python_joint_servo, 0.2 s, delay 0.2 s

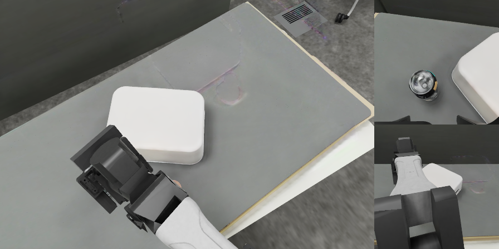R joints -6 78 63 -29 -6 3, 360 -19 156, 71 3 -70, -6 -99 -11, 73. Camera 149 -1 759, 25 -34 -91, -81 -58 -1
arm.servo_j([-0.109, 1.365, 1.095, -0.510, -0.107, 0.045])
arm.gripper.move(0.073)

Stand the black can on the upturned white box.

arm.servo_j([-0.018, 1.428, 1.134, -0.500, -0.025, 0.018])
arm.gripper.move(0.074)
